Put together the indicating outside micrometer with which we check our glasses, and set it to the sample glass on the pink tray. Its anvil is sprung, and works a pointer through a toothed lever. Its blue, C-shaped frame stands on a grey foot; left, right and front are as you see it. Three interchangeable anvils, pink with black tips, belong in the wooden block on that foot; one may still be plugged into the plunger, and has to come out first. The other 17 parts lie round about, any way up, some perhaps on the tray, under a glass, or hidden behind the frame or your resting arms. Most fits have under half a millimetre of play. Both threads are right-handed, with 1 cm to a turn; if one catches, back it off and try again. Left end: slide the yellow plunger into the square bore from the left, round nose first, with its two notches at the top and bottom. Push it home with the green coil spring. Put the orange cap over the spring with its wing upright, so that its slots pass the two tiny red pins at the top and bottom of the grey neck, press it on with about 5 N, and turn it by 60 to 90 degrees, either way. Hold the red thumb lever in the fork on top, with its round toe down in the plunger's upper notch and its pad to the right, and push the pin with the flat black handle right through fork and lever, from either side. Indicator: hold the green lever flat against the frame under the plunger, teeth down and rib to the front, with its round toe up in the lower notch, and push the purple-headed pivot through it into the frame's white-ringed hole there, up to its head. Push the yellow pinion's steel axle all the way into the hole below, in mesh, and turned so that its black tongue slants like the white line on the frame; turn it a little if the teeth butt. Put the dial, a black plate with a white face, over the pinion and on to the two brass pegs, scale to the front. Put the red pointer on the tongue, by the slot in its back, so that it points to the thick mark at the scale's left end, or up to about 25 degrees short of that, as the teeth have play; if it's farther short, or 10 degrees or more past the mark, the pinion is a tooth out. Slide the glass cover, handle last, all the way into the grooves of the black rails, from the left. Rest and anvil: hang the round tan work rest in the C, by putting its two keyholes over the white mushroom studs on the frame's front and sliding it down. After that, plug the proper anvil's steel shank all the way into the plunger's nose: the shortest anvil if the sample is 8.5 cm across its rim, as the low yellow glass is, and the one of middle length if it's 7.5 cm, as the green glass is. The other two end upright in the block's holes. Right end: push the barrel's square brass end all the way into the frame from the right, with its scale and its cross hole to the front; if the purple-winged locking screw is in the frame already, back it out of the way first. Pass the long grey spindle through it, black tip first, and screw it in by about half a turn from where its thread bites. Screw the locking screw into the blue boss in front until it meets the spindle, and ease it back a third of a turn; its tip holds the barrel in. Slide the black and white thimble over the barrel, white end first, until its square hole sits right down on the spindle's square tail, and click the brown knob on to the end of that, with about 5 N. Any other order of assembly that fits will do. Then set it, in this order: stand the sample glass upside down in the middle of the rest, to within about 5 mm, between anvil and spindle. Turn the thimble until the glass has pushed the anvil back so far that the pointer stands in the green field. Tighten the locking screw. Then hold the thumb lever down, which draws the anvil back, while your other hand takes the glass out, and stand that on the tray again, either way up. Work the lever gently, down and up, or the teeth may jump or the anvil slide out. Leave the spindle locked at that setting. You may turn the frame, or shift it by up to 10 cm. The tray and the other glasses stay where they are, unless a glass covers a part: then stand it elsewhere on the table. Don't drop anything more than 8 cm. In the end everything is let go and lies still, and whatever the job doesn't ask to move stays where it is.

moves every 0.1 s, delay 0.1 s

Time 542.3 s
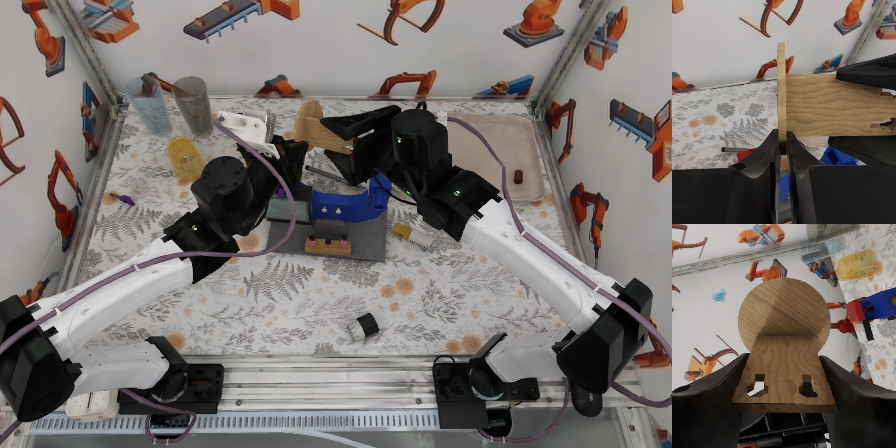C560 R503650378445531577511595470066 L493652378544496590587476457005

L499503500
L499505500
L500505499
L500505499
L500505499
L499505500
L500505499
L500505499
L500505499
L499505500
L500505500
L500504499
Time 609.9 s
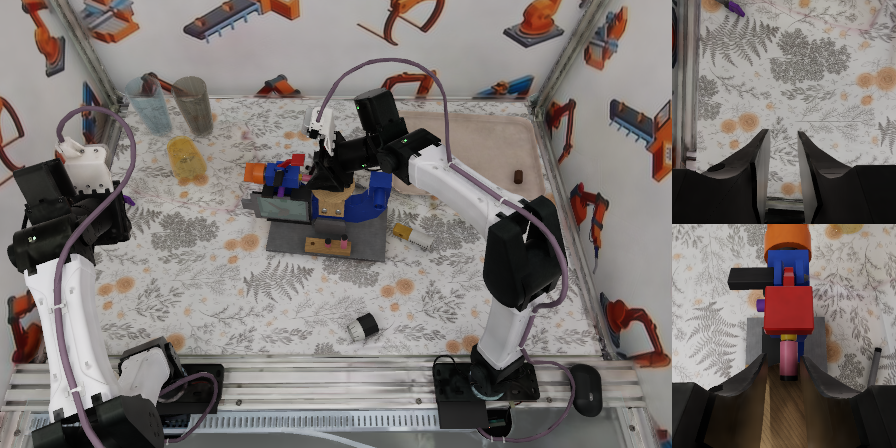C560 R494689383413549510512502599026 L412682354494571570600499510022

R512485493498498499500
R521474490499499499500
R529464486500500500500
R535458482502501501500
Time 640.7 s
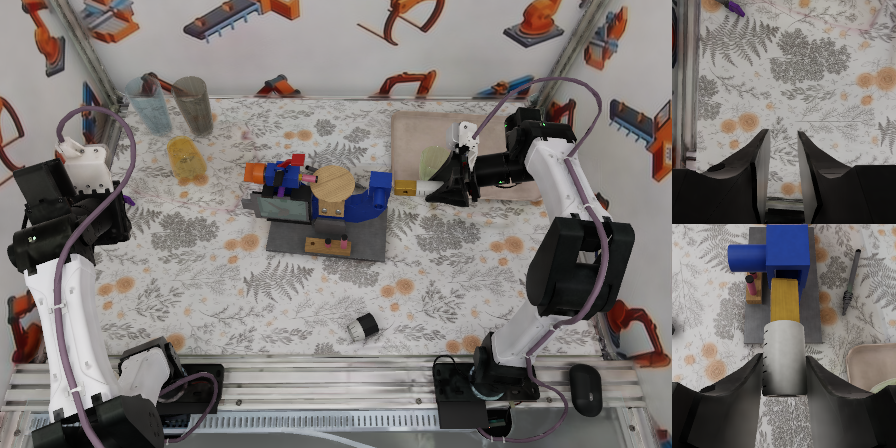C560 R552688377410542512513499599032 L412682354494571570600499510022

R504504501
R503504501
R502503501
R502502501
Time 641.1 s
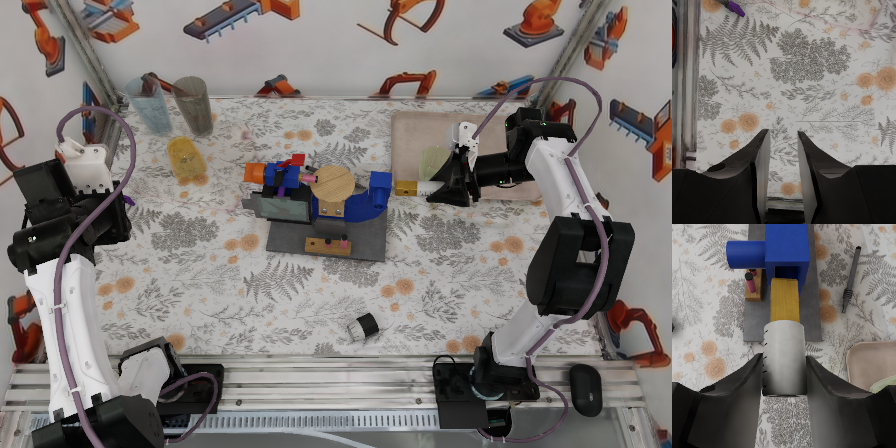C560 R553689377411543512513499599032 L412682354494571570600499510022

hold
hold
hold
hold
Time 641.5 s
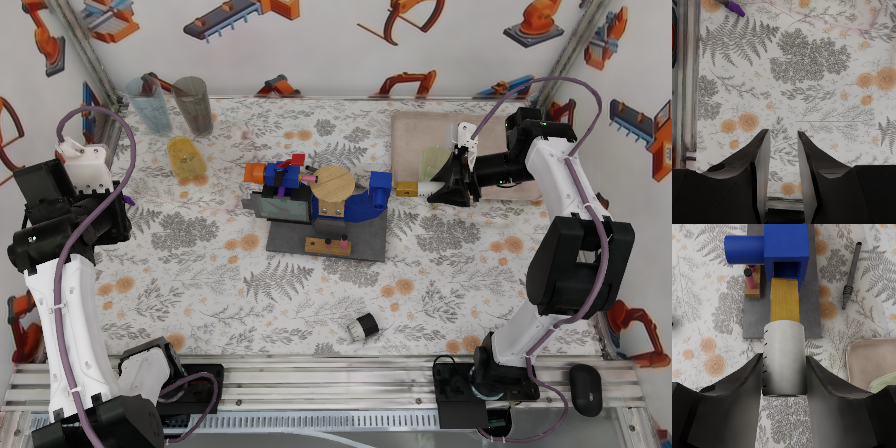C560 R553689377411545512513499599032 L412682354494571570600499510022

R497498501502499505490
R495495502504498508490
R494496503504498510490
R494497503503498512490
R494498501501499510490
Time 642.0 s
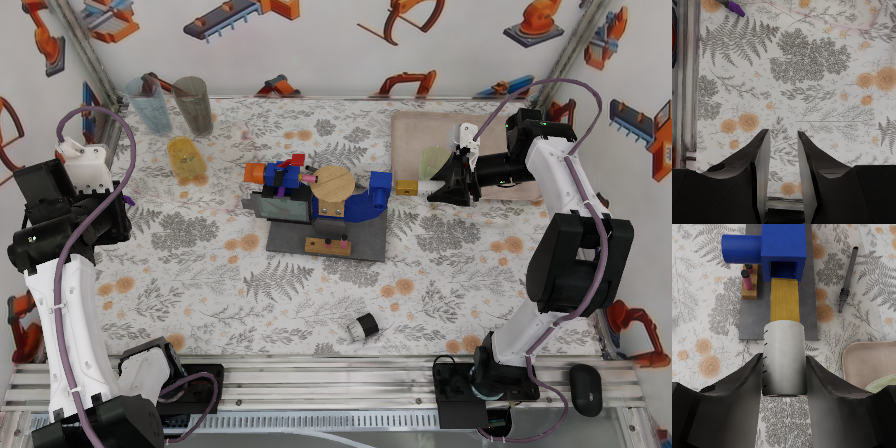C560 R553689378410542512512496599032 L412682354494571570600499510022

R494500500500500508490
R492498497499500506490
R490498496499500506490
R491498496499500505490
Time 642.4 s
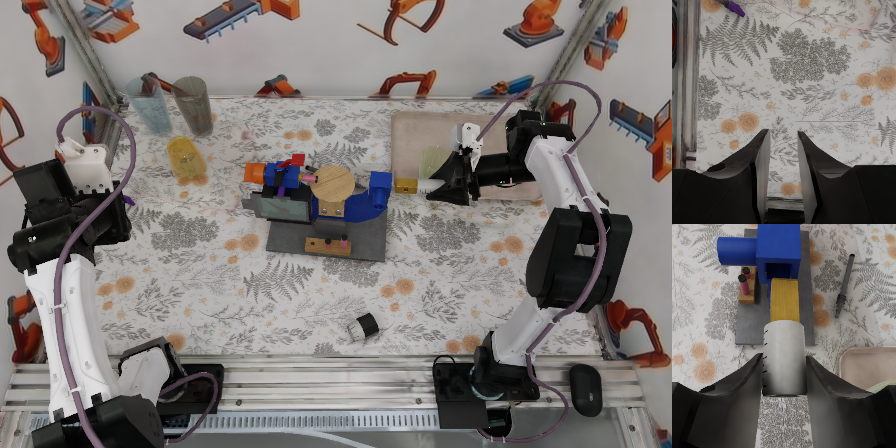C560 R553690379409539512512496599032 L412682354494571570600499510022

R491498496499500505490
R492497496499500505490
R492497495500500505490
R492497495499499505490
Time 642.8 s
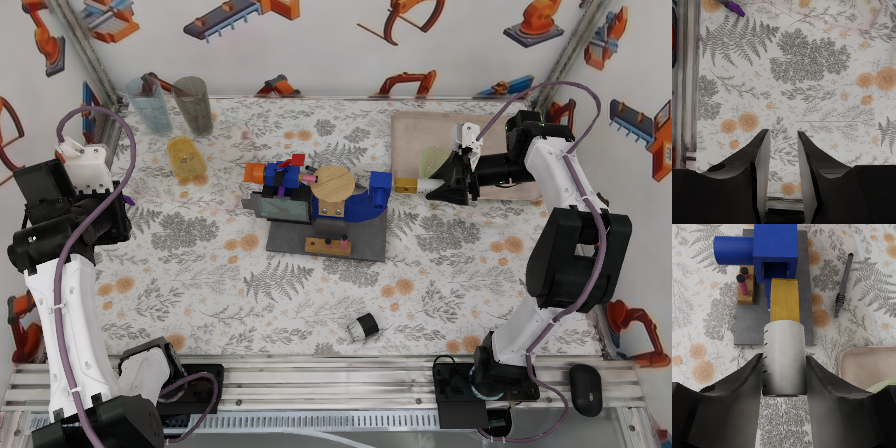C560 R553690380409539513512496599032 L412682354494571570600499510022

R492497495499499505490
R493495496500499504490
R494496496500499503490
R496497497
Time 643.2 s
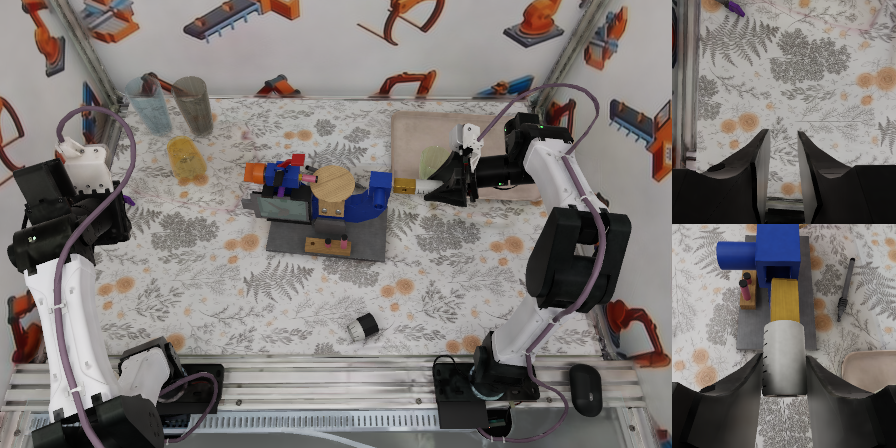C560 R552691379407536512512498599032 L412682354494571570600499510022

R498496498
R500496499
R500497499
hold
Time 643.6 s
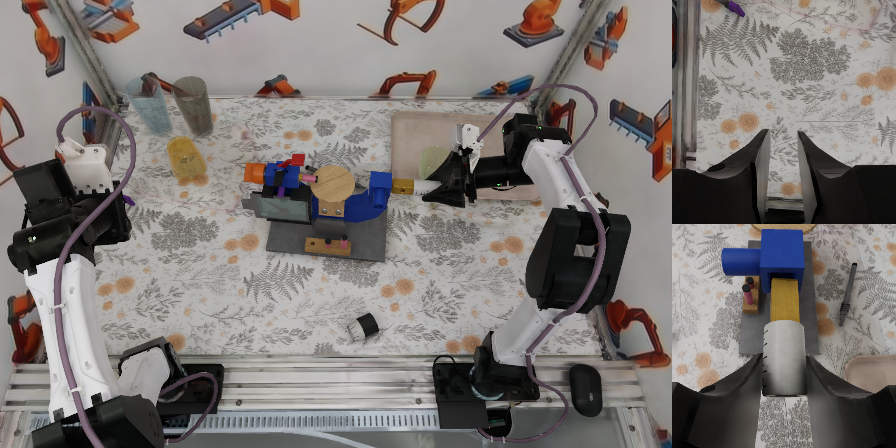C560 R551690378407535512512498599032 L412682354494571570600499510022

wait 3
R500501499
R500501498
R500501498
hold
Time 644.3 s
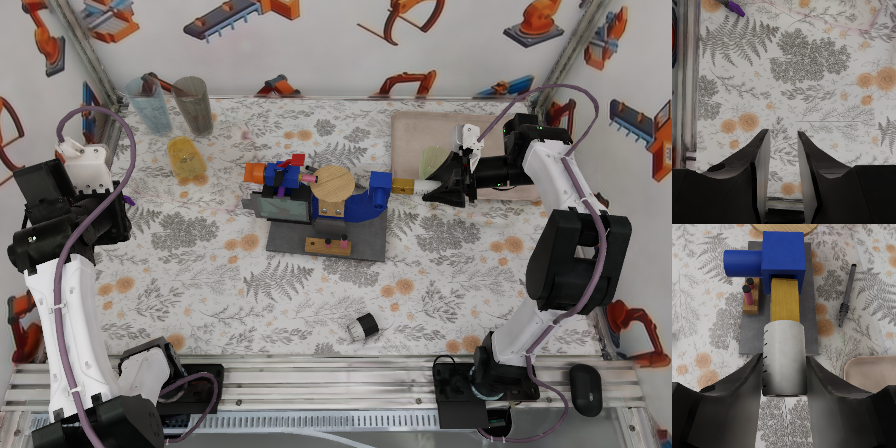C560 R551689378407535512512497599032 L412682354494571570600499510022

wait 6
R500501501
R500501502
R499501502
R499501502
R498501502
R498501502
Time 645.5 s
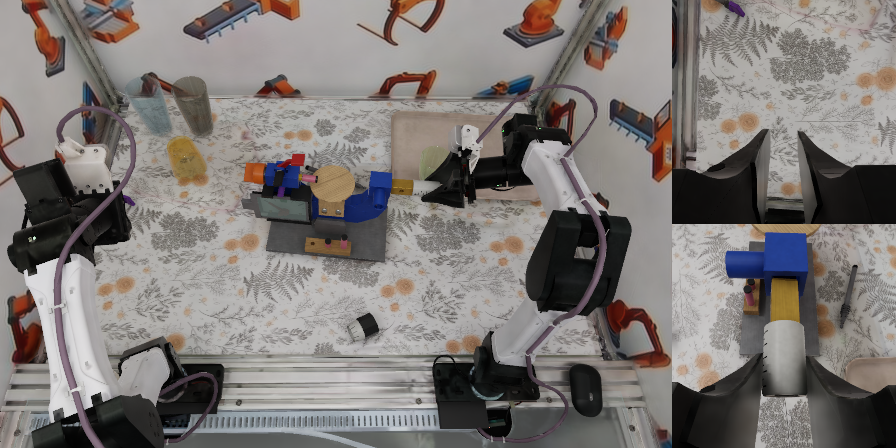C560 R550689378407535512511497599032 L412682354494571570600499510022

R498500502
R498500502
R497501501
R496501500
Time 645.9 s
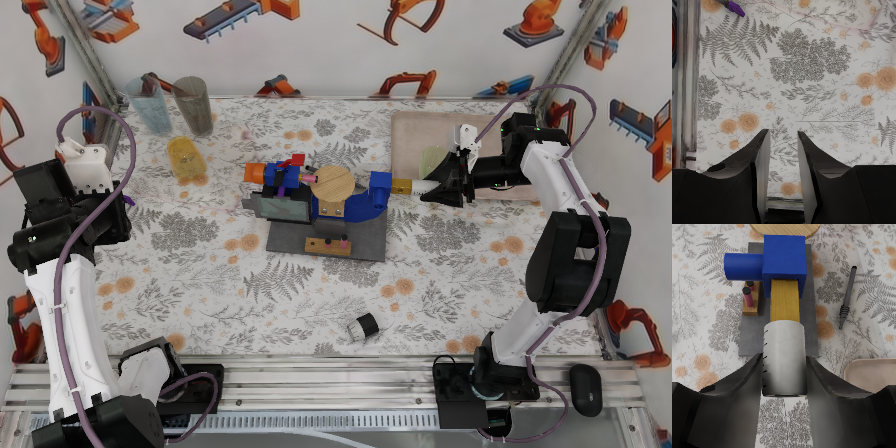C560 R550689378407535512511496599032 L412682354494571570600499510022

R497501500
R497501500
R497501500
R497501500
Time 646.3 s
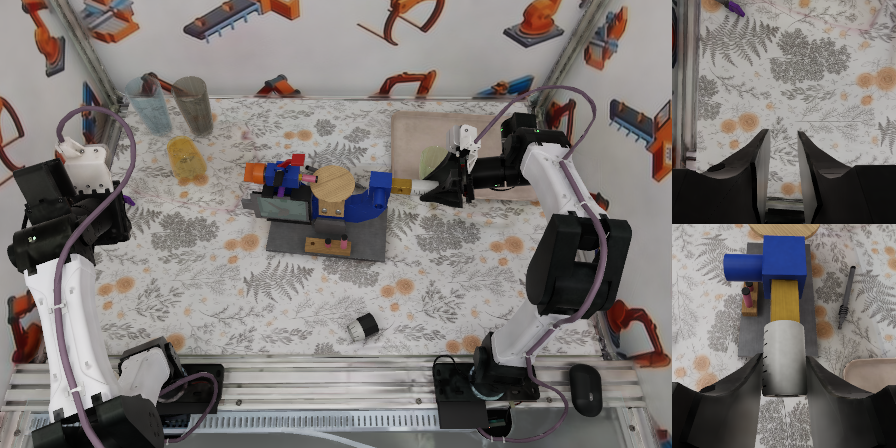C560 R550689378407535513512496599032 L412682354494571570600499510022

R497501500
R497501500
R498501500
R498501500
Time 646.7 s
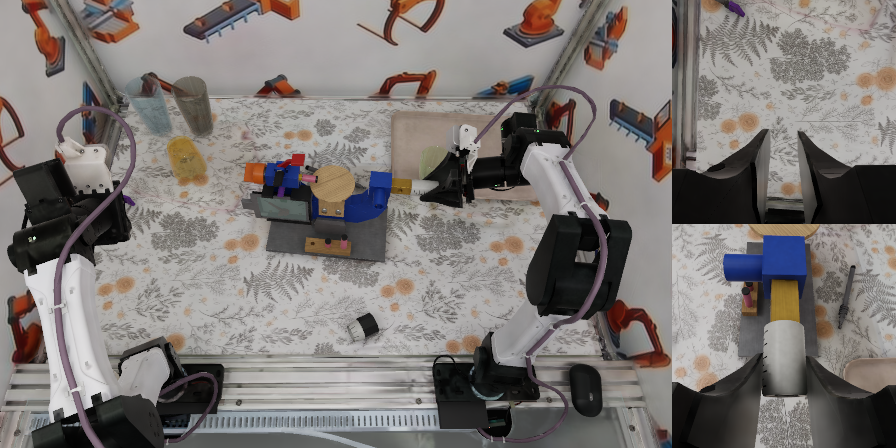C560 R550689378407535513512496599032 L412682354494571570600499510022

R498501500
R498501500
R498501500
R498501500
R498501500
R497501502
R495501504500501500490
R492501504
R490501504
R487500503
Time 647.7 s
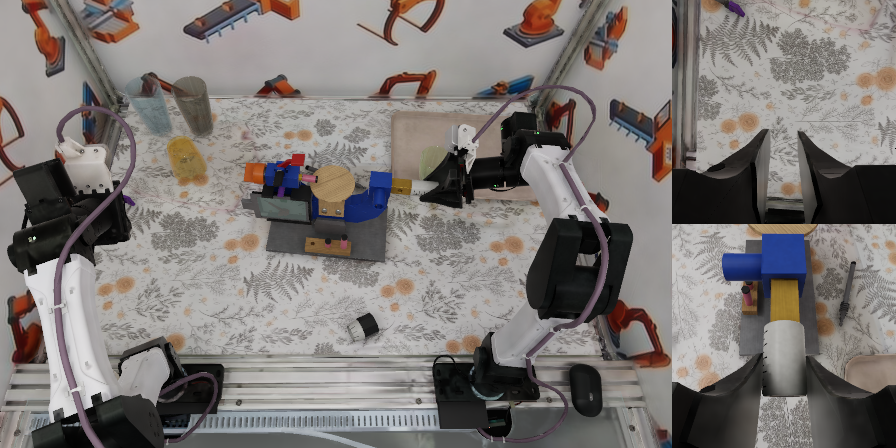C560 R550689378408537514514498599032 L412682354494571570600499510022

R485500503501498503490
R482499502501497503490
R483498502501496504490
R485497501502496504490
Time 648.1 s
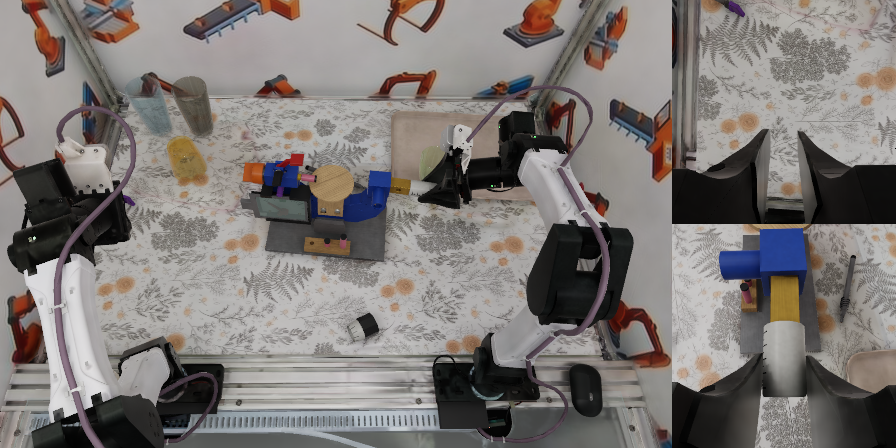C560 R549690378409539515516499599032 L412682354494571570600499510022

R486496500502496505490
R487495500502496506490
R487495500502496506490
R487494500502496506490
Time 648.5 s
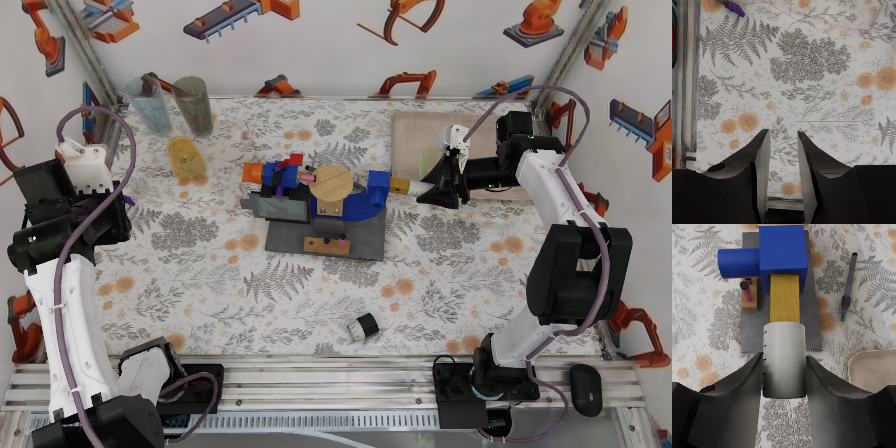C560 R549691378410540515516499599032 L412682354494571570600499510022

R487494500503496506490
R487494500503496506490
R487493501503496506490
R487493501503495506490
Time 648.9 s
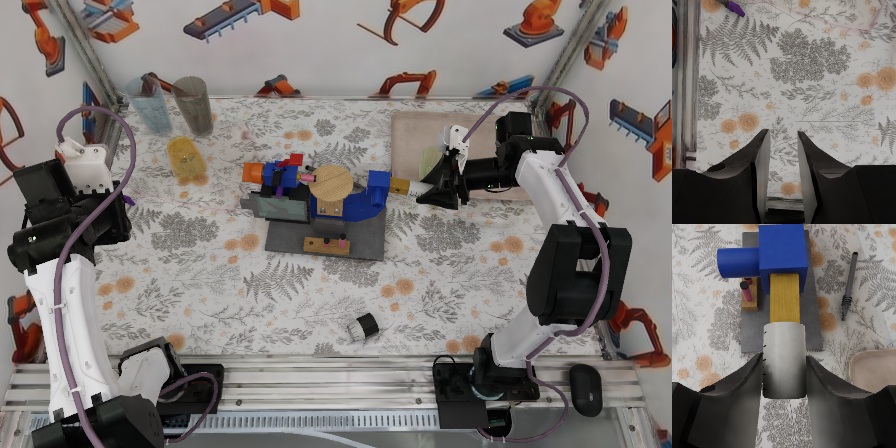C560 R548691378410540515517500599032 L412682354494571570600499510022

R487493501503495506490
R487493501503495506490
R487492501503495506490
R492497500501497501490
R497501500500498497490
R498500498500497496490
R500499497501496495490
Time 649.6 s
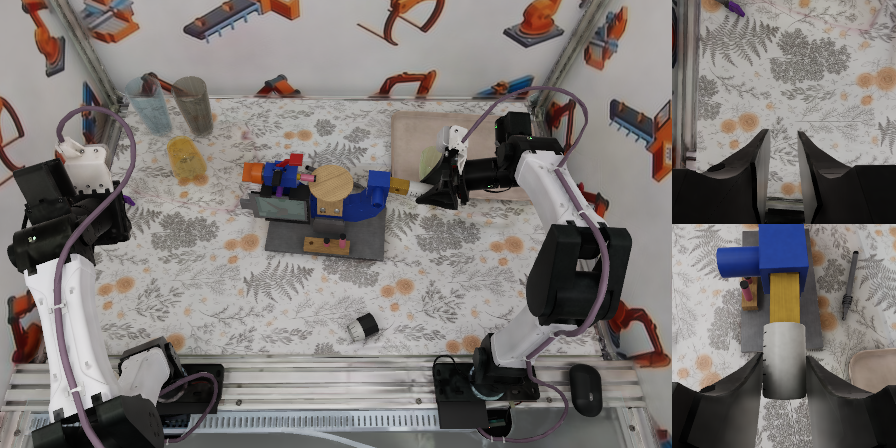C560 R548692378410541515516499599032 L412682354494571570600499510022

R501497498501496496490
R503497497500496496490
R504498497499495497490
R504498497499495497490
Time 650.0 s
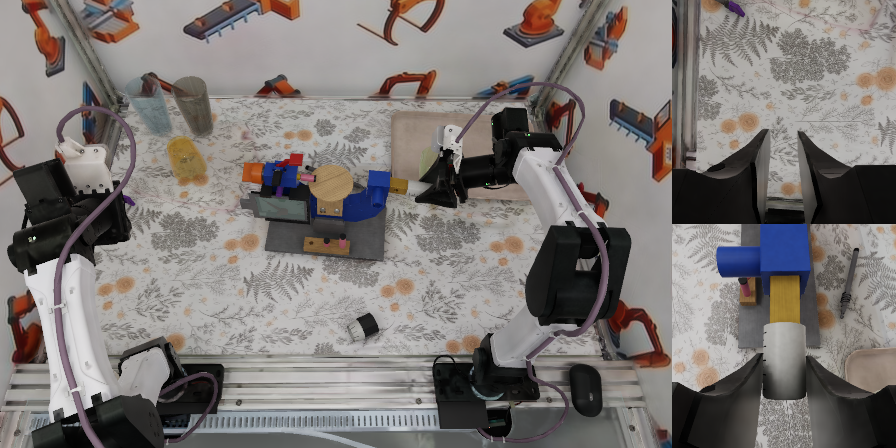C560 R548691378412545514514497599032 L412682354494571570600499510022

R503498499500495497490
R503497501501496496490
R500496499499497499490
R498495498497497502490
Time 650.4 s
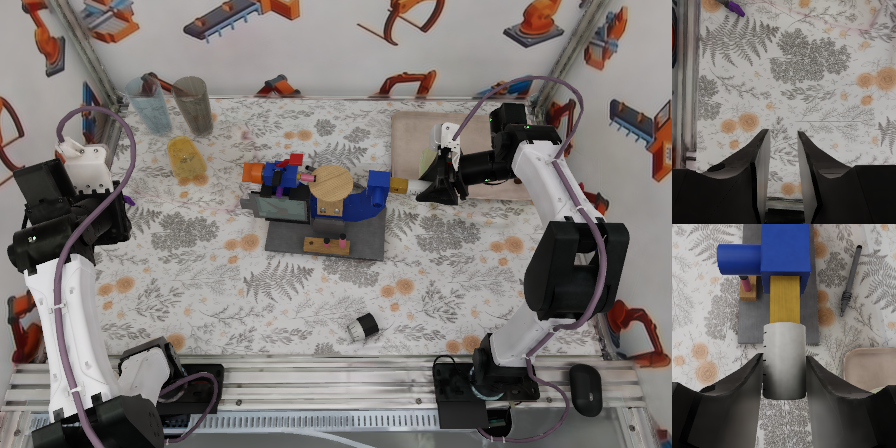C560 R548691379413548512511496599032 L412682354494571570600499510022

R498496501498498503490
R498496504500499504490
R499496506501500505490
R499497503500500503490
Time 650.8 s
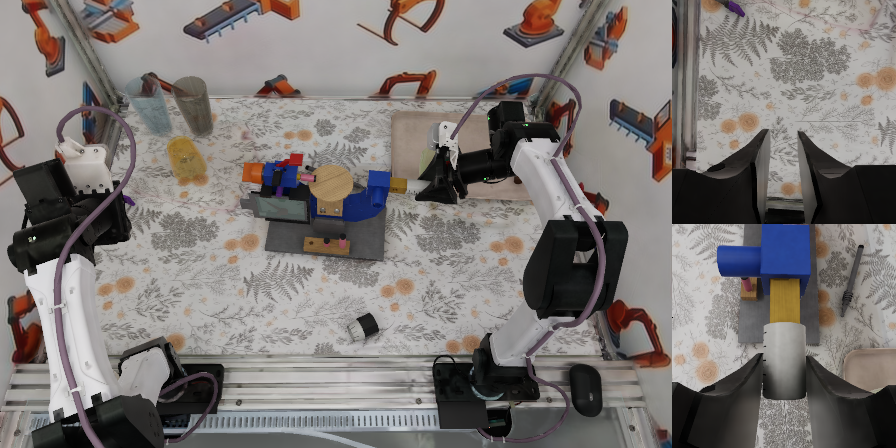C560 R548691379413548511511496599032 L412682354494571570600499510022

R498498500
R499498499
hold
hold
